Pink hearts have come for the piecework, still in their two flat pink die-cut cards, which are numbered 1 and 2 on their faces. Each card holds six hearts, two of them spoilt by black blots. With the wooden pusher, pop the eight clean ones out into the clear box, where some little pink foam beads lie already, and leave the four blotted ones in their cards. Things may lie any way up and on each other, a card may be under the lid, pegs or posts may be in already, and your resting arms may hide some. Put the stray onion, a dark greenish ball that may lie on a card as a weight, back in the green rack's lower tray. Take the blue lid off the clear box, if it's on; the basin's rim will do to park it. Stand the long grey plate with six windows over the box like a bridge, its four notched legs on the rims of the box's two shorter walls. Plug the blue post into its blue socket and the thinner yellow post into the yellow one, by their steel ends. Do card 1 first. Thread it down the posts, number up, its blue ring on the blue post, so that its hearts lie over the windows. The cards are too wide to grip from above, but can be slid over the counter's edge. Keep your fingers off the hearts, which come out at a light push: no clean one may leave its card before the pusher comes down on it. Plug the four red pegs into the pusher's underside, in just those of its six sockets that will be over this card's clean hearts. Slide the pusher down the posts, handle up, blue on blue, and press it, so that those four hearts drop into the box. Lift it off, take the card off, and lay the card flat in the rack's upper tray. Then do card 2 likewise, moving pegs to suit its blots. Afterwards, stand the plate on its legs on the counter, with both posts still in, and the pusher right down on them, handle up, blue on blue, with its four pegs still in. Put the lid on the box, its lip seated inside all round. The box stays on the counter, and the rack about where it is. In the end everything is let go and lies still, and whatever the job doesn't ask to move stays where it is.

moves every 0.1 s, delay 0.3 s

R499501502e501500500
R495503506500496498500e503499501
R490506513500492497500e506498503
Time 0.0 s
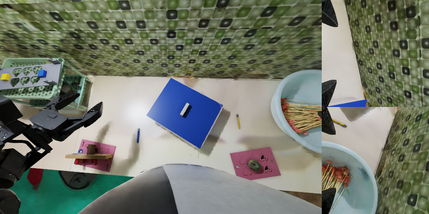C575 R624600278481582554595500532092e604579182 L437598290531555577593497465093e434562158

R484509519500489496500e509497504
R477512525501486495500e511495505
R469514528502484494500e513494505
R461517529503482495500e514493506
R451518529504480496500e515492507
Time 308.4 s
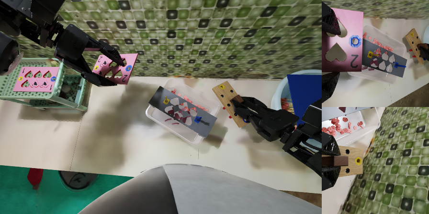C575 R564613289464557574590500544018e610556161 L458590302558580483474497403068e387549236

L474495498500502506490e495489495
L484497499500501504490e497494498
L494498500e499497498
L498499500
hold
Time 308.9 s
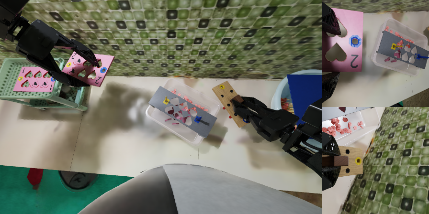C575 R564613289464557574590500544018e610556161 L442587301547586482472495404068e383542232

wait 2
L495500503501499500490e500500499
L483502510502497500490e499500496
L465504518504495500490e498499494
L448507523505493500490e498498491
L433508523506491501490e497496489
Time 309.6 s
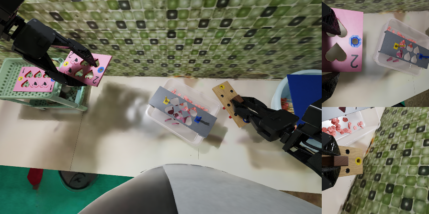C575 R564613289464557574590500544018e610556161 L438588302547587484473497404068e383542231

L422509518507490503490e497495488
L416509511507490504490e497494488
L417507502506490504490e497494489
L422506495505491504490e497493490
L433504491505493504490e498493492
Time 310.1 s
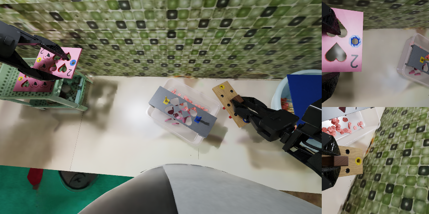C575 R564613289464557574590500544018e610556161 L405592312545589500485508401068e382540226

L448503490503494504490e498495494
L469501492502496502490e499497496
L488500497e500498499
L497499500
hold
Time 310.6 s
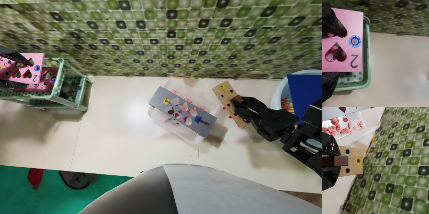C575 R564613289464557574590500544018e610556161 L375594307539592511495514401068e381537222

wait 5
L500502500
L500505500
L500507500
L500507499
L500506499e498492499
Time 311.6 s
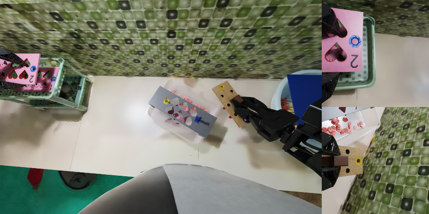C575 R564613289464557574590500544018e610556161 L375594308539591512495515401068e380537222

L500506499e498491498
L499507498
L500507499500500501490
L500507499
L500507498
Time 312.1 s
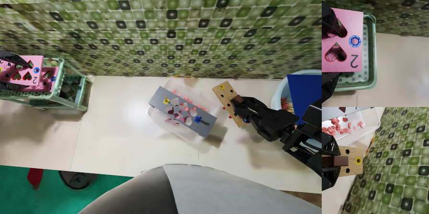C575 R564613289464557574590500544018e610556161 L374597308539591512495515401068e380535222

L500507499
L500507499
L500507499
L500507498
L500507498500500501490e499495498
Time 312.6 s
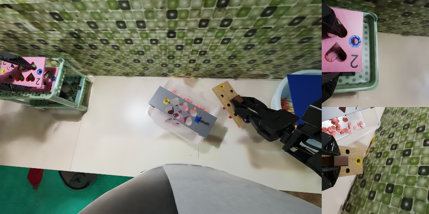C575 R564613289464557574590500544018e610556161 L375599308538592513495515401068e380535222

L499507499e499495498
L500506499
L500506499
L501506499
L501506499
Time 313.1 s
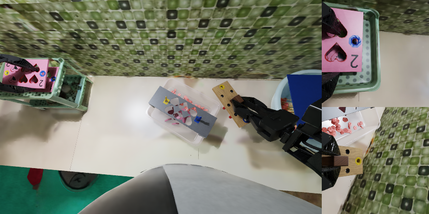C575 R564613289464557574590500544018e610556161 L374602308537592513495516401068e380534222

L500505499
L499504499
L500502499
hold
hold
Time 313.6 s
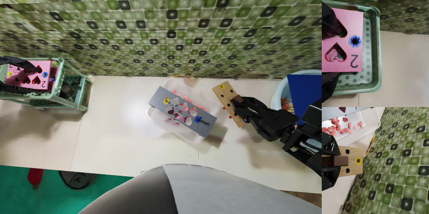C575 R564613289464557574590500544018e610556161 L374604308537592513495516401068e380534222

L500501499500500500514
L500501499500500500506
hold
hold
hold
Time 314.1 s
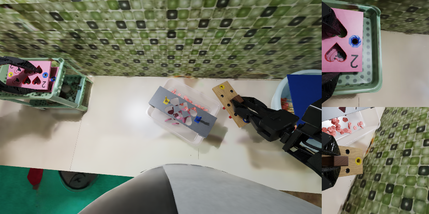C575 R564613289464557574590500544018e610556161 L374604308537592513495516401073e380534222

hold
L497478499
L493455498
L495465504
L499487505
hold
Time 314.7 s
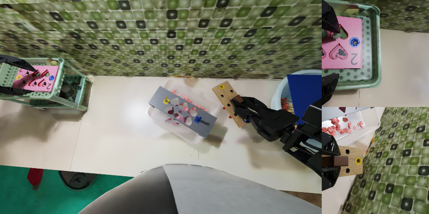C575 R564613289464557574590500544018e610556161 L373597306537592511495514401074e380534221

hold
L506501501500501500500e500502500
L521504505499504500500e501506502
L542507509498507499500e502511505
L561507513499511500500e504515508
L574505514500514501500e505517511
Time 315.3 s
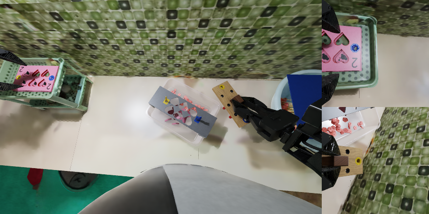C575 R564613289464557574590500544018e610556161 L376594308537592512493515401074e380535222

L582500513501516501500e506517515
L582495510502516501500e507516517
L575492507503515501500e507513517
L559491504504512502500e506510515
L537493501503508501500e504506509
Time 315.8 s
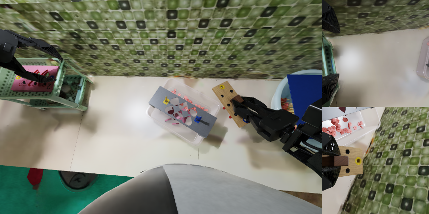C575 R564613289464557574590500544018e610556161 L411595315538593503472515405074e382542227

L516497499501504500500e501502504
L503500499
hold
hold
hold
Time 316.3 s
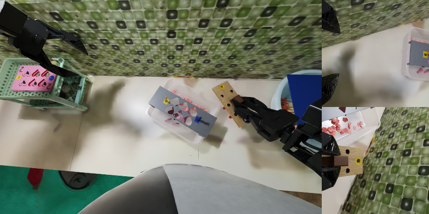C575 R564613289464557574590500544018e610556161 L428593316537593502461518410074e384546231

L503503499e501502500
L512513496497499499500e503508501
L526525491495499498500e507515503
L540534486493500497500e511522505
L554539482492501496500e515527508
L566540477491502495500e519531511
L576538472491504495500e522532513
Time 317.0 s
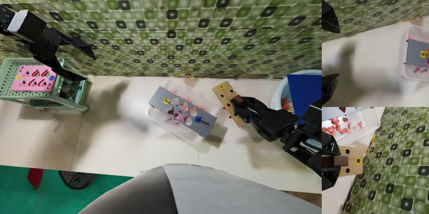C575 R564613289464557574590500544018e610556161 L436601313538592497462512408074e387551233

L582532469492506495500e525531516
L584525464493507496500e528529517
L582518462495508496500e529526517
L577511462497509496500e528522517
L566506463498508497500e527518517
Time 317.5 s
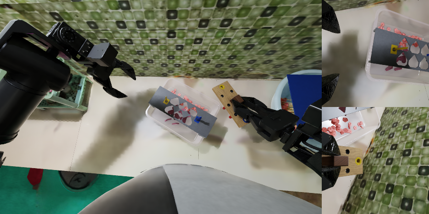C575 R564613289464557574590500544018e610556161 L473619299544588481458501409074e397565239

L554501467499507498500e523514514
L540499474499506498500e518510512
L524499485500504499500e511505508
L509500495e505502504
L503499499
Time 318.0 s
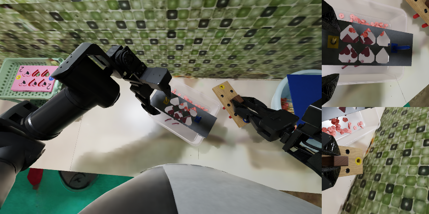C575 R564613289464557574590500544018e610556161 L503622283545585472448500415074e408574246

hold
hold
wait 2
L509504495500500500489
L515507491500500500489
L516506488500501499492
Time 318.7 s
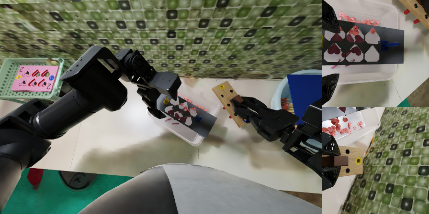C575 R564613289464557574590500544018e610556161 L506622282545585472446500416074e411575248

L509503493
L506506495e500498505
L506508496e500497505
L503508496
L503507497
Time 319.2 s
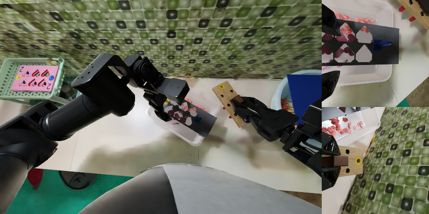C575 R564613289464557574590500544018e610556161 L512625278545585472446501416064e413577248

L503506499
L503506498
L503506498
L503505497
L502505498
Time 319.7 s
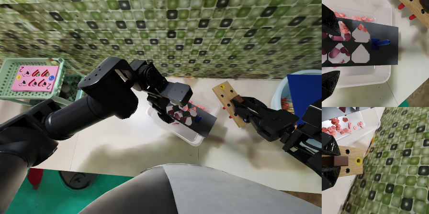C575 R564613289464557574590500544018e610556161 L513627277545585472446501416064e414577249

L501504499499499500460
L500502500499499500460
L500501500500500500460
L500501500500500500460
L500501501500500500460
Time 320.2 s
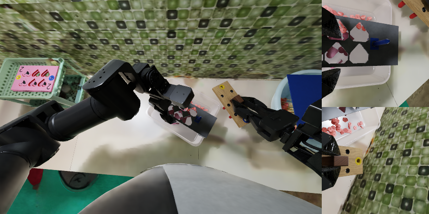C575 R564613289464557574590500544018e610556161 L514629276545585472446500416050e415577248

L500501501500500500460
L499501500
L499501500
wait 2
L499486500
L499471500
L490471496501495499490
L478481490501489499490
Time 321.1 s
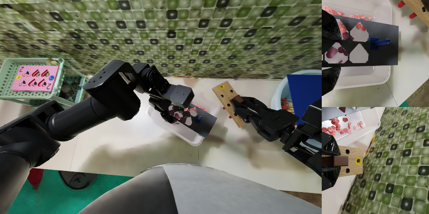C575 R564613289464557574590500544018e610556161 L514628276544585471447499416050e413577247

L480491488500492500490
L479496487500492500490e477489480
L473498486500489500490
L470499484500489501490
L471499484500488500490
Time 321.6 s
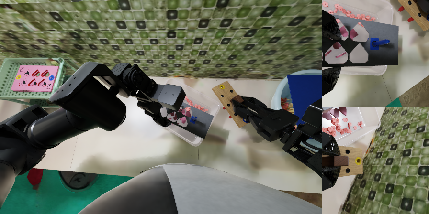C575 R564613289464557574590500544018e610556161 L507620272548585477457500410050e407573242

L469499483500488500490
L470499484500489500490
L469499484500488500490
L467500484500487500490
L469500485500488501490
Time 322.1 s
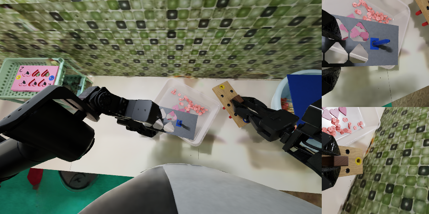C575 R564613289464557574590500544018e610556161 L491619264552585489479501402050e393562222

L469500484499488501490
L468499483500487500490
L468500484500488501490
L467501483499487501490
L467501483499486501490e536474433
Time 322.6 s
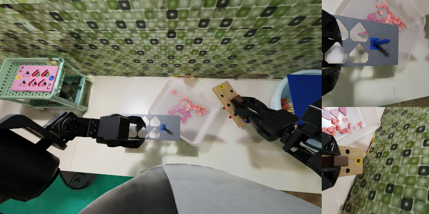C575 R564613289464557574590500544018e610556161 L476619257554584502500502400050e390548194

L467502484499487501490
L468507485499487501490
L467512485499486501490
L473511486499488500490
L477517488499490500490e523492482
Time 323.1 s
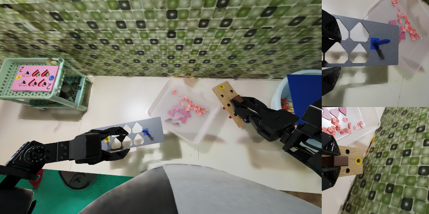C575 R564613289464557574590500544018e610556161 L461620249552585513521502402050e404536165

L478524490500492501490
L480526490499493500490
L490514493499496500490
L493512496500497500490
L494514496500497500490
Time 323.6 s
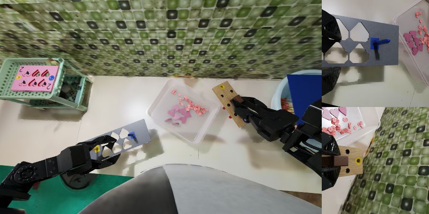C575 R564613289464557574590500544018e610556161 L450629243549585520537501407050e414530155

L492515495499497500490
L494511497500497500490
L495509498
L497508498
L497506499500499500490
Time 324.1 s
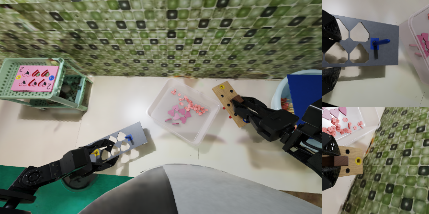C575 R564613289464557574590500544018e610556161 L446635241547585523542501409050e416531154

L498505500500498500490
L498505500
L498505499
L497505499501499500490
L498503500
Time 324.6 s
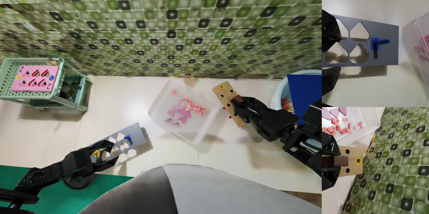C575 R564613289464557574590500544018e610556161 L445638240547585523544501410050e416532154

L499502499
hold
hold
hold
hold
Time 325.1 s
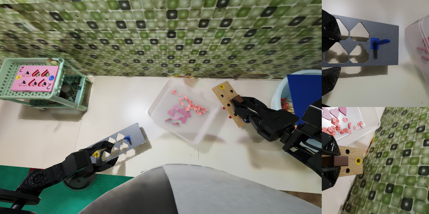C575 R564613289464557574590500544018e610556161 L444640239547585524545501410050e416533154

L500502501
L500504501
L500505500
L500506500
L501506501
L501505501
L500505500
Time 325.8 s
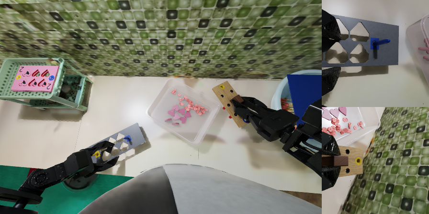C575 R564613289464557574590500544018e610556161 L444642239547585525545501411050e416534154

L500506500
L500505500
L500505501
L500505501
L501504500
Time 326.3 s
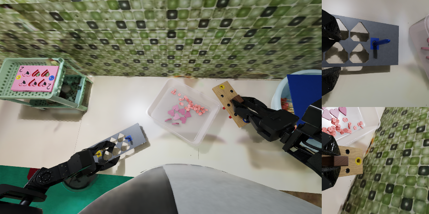C575 R564613289464557574590500544018e610556161 L444644240547585525545501411050e416536155

L501504500
L500503500
L500500500
L500500500
hold
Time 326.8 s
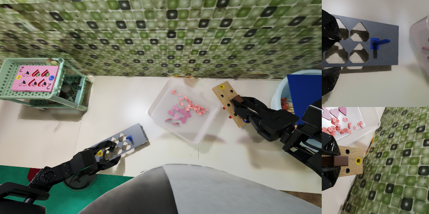C575 R564613289464557574590500544018e610556161 L445646240547585525544502410051e415537156

hold
hold
L500500500500500500514
L500500500500500500510
L500500500500500500509
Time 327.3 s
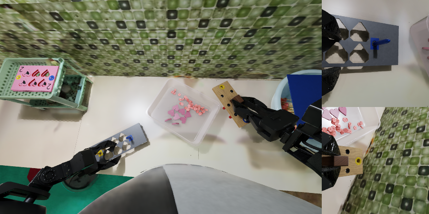C575 R564613289464557574590500544018e610556161 L444646240547585525545501411051e415537156

hold
hold
hold
hold
L496479498
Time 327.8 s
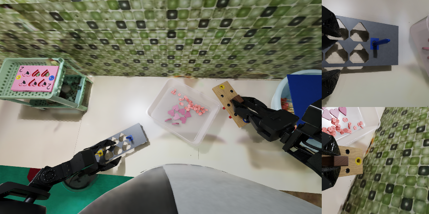C575 R564613289464557574590500544018e610556161 L444646240547585525545501411060e416535155

L491457495
L492468497
L495490499
hold
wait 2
L502500496499500498500e500498500
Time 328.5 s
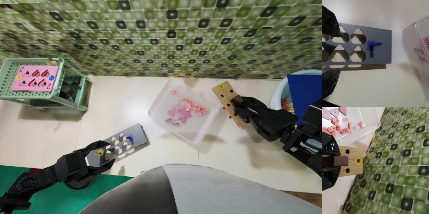C575 R564613289464557574590500544018e610556161 L442635239547585525545502411060e418528153

L507501487498498494500e501494498
L512501476495494490500e504489497
L515500466492490485500e506484495
L515496462492486482500e506479495
L509492460492482482500e508475495
L502488462492479483500e509472496
L491486465493476486500e509471497
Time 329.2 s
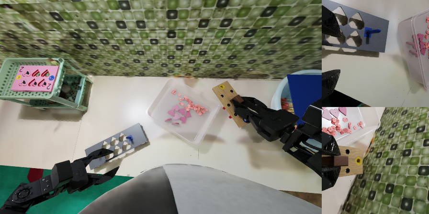C575 R564613289464557574590500544018e610556161 L450633228562574526554484418060e420522151

L479486467494473489500e509471498
L469486468495472493500e510472499
L461487469496474497500e509474501
L459488470496476500500e508477502
L461490472497480502500e506481502
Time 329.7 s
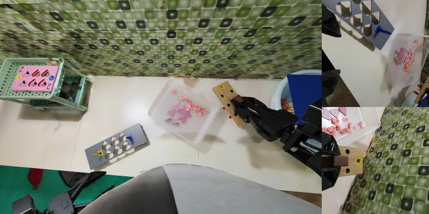C575 R564613289464557574590500544018e610556161 L443624213562561549578462450060e424509150

L468492476497485502500e505486502
L480496484498491502500e503491501
L493498492499497501500e501496501
L499500497
hold
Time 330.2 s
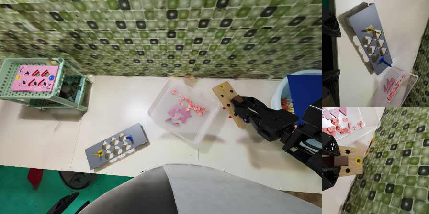C575 R564613289464557574590500544018e610557161 L426619202543564564590462478060e427500151

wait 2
R491500500500497502490e500503503
R467501500499491507490e501513511
R437500499499482512490e501526523
R413496493499474516490e501534534
R403491483498469517490e501536542
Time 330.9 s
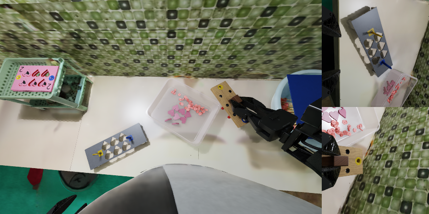C575 R559613289457556571587504549018e610560165 L426619202542564564590462479060e427500151

R404488472498465515490e502535548
R416488464498465511490e502529550
R434491460498468508490e502522547
R455493464499474505490e502514538
R476498476499484502490e502508524
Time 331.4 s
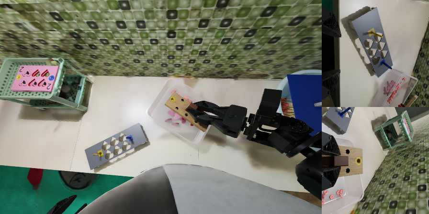C575 R513609276414541531543526586018e610574181 L426619201542564564590462479060e427500151

R491500491499493501490e501503511
R498501498
hold
hold
hold
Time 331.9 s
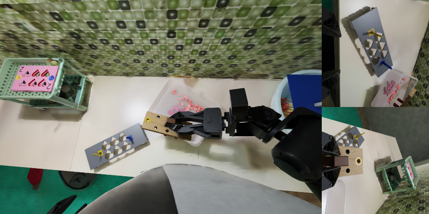C575 R501607266407537507518529594018e611579194 L426619201542564564590462479060e427500151

R497501500e499501501
R488501502500499501490e494506507
R474499504501497503490e486513515
R461497504501495505490e480518525
R449495501501492505490e475520535
R440494497503489504490e470520543
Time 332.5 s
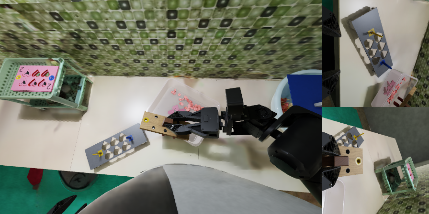C575 R496607267407535505516529594018e607582199 L426619201542564564590462479060e427500151

R432493491505486503490e466517550
R430495483506483501490e463512556
R432499474509481499490e462505559
R439504469511480496490e463498558
R449512466512480493490e464492557
